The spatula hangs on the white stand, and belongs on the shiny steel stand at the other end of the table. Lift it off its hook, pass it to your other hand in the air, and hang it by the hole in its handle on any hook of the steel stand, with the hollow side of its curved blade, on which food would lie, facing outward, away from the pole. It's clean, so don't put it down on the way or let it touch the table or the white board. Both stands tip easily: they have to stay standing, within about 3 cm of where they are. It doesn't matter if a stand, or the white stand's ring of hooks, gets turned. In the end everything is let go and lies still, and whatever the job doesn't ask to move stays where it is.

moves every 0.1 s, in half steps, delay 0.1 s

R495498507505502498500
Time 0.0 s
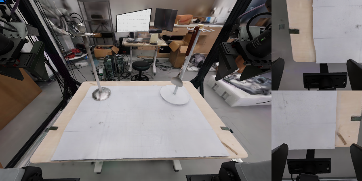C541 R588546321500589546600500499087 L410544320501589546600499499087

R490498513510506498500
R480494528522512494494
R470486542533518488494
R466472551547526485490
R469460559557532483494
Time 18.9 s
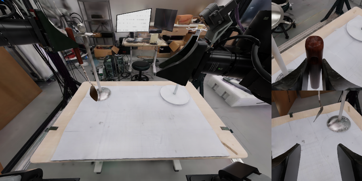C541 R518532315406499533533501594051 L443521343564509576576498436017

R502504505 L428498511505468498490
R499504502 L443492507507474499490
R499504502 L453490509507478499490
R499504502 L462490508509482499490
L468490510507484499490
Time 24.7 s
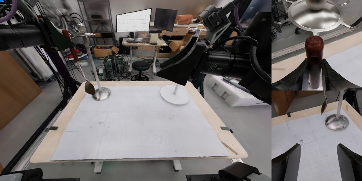C541 R518533316406500535535502594051 L431525357542508590591499458017

L508502518502504501490
L510502517
L508500516
L511500515
L506498511
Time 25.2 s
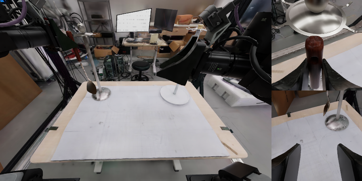C541 R518533316406500535535502594051 L433526360543508590590498457017

L506500511
L505502513
L506502511
L504502510
L501500509
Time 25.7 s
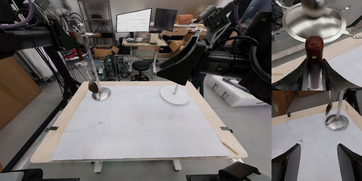C541 R518533316406500535535502594051 L434527362544508589590499456017

L500498506
L500498504
hold
hold
hold
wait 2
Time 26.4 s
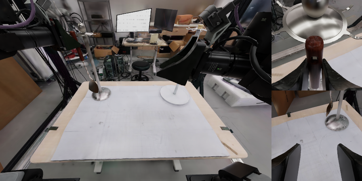C541 R518533316406500535535502594051 L434526363544508590590499456017

hold
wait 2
L500500500500500500523
L500500500500500500523
L500502500500500500520
L498512499
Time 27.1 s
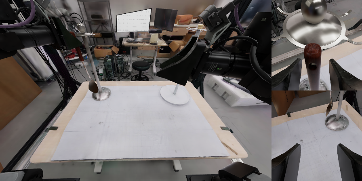C541 R518533316406500535535502594051 L434524364543505590590500456039

L499520497492500499500
L499520497492500499500
L499520497492500499500
L496520490492500499500
L492518482492500499500
L481508457492500499509
L472498436492500499509
L474494437494500500505
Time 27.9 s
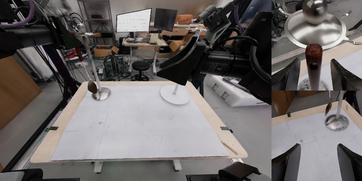C541 R518533316406500535535502594051 L433524363542506590591500458045

L480470424
L483460417494508500500
L482462423492508499505
L490456431496508500505
L507470447497510501500
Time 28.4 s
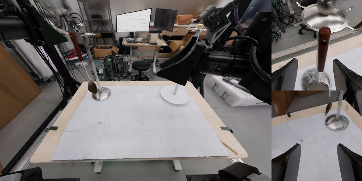C541 R518533316406500535535502594051 L425519353539507592592499461049

L512488462497510501500
L510498472496508500500
L507498477497508501500
L507494479499506502500
L507492479501506503500
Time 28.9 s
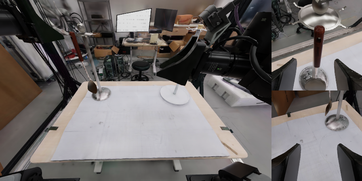C541 R518533316406500535535502594051 L426516349541508591591497459052

L506488481
L504486484
L502490490
hold
L499504502
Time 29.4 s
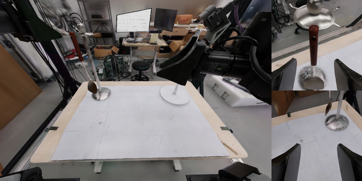C541 R518533316406500535535502594051 L426514347543507590590499457052

L498506504
L498504504
L498504504
L498504504
L498504504
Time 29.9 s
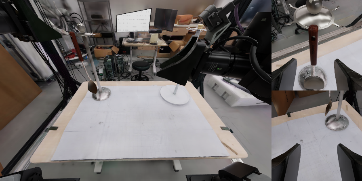C541 R518533316406500535535502594051 L426514346543507590590499457052

L498504504
L498504504
L498504504
L498504504
L498504504
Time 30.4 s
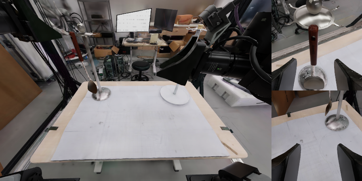C541 R518533316406500535535502594051 L426514346543507590590499457052

L498504504
L498504504
L499504502
L499504502
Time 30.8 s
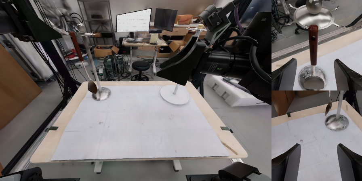C541 R518533316406500535535502594051 L426514346543507590590499457052

L499504502
L499504502
L499504502
L499504502
done
